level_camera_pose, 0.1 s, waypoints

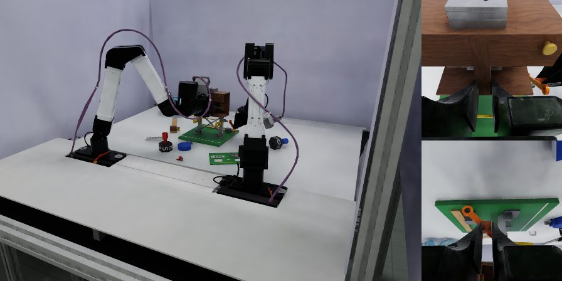R 113 455 1358, -24 97 11, -45 -1 -89, 12. L -8 385 1376, 45 6 89, 89 0 -45, 16. Camera 513, 0 36 93, 100 0 0
R528614589476597511455499411012 L498596594545506589589500455016

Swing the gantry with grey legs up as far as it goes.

R528614590476597510454498411007 L497597592546508588589501454011
